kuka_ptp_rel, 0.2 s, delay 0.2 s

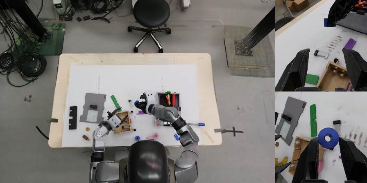R joints -45 -23 34 14 83 46 -18, 321 27 105, 40 63 -67, 35 -78 -53, 25. L joints 4 20 3 -8 4 -2 -45, 272 101 117, 69 -65 -33, -72 -66 -23, 46. Camera 65 38 1115, 31 -1 -95, -1 -100 1

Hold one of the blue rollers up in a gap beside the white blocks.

R: PTP_REL {A1 0.52, A2 -0.08, A3 0.28, A4 1.95, A5 -0.42, A6 -0.48, A7 6.50}
R: GRIP(0.0)
L: PTP_REL {A1 0.24, A2 -0.35, A3 -0.07, A4 -0.41, A5 0.25, A6 0.37, A7 0.40}
L: GRIP(47.2)
